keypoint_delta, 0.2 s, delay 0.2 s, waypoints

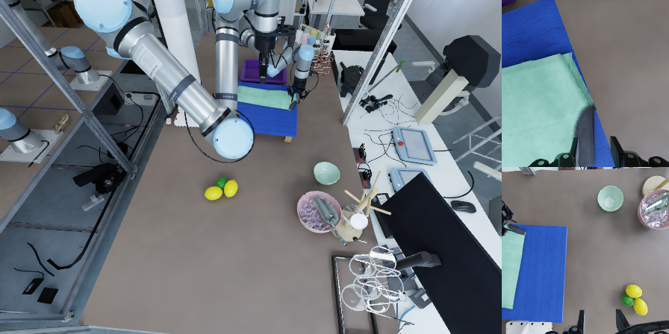R 51 477 759, 0 100 0, -7 0 -100, 42. L 291 861 1115, 0 100 0, 89 0 -45, 41. Camera 1000, 1 82 57, 100 -1 0

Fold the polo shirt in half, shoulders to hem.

R501500500498500501498499501 L499506501504500498496500503
